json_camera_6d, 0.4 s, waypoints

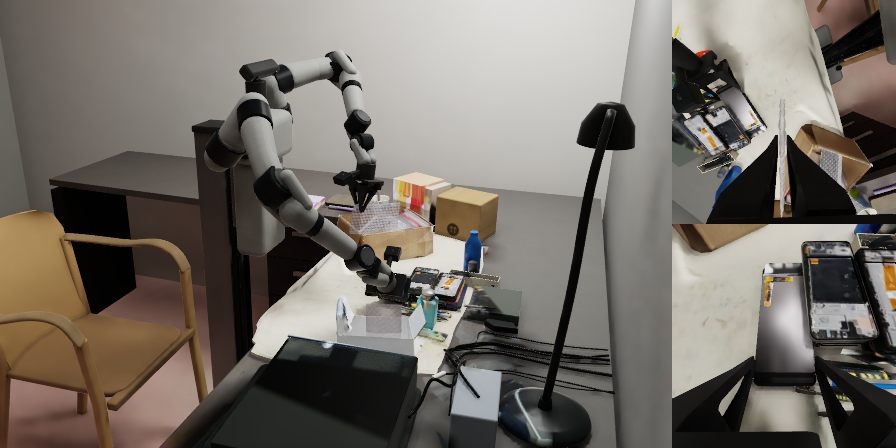R 157 200 1835, 24 45 86, 94 11 -32, 73. L 72 -46 1905, -12 97 22, -68 -25 69, 10. Camera 846, 0 -94 -34
{"right": {"position": [0.157, 0.200, 1.835], "rotation": [0.240, -0.888, 0.393, 0.941, 0.114, -0.318], "gripper": 0.073}, "left": {"position": [0.072, -0.046, 1.905], "rotation": [-0.725, 0.066, -0.686, -0.678, -0.246, 0.693], "gripper": 0.010}}

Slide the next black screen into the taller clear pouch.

{"right": {"position": [0.157, 0.201, 1.838], "rotation": [0.242, -0.887, 0.393, 0.941, 0.115, -0.319], "gripper": 0.033}, "left": {"position": [0.072, -0.046, 1.905], "rotation": [-0.726, 0.063, -0.685, -0.677, -0.245, 0.694], "gripper": 0.000}}
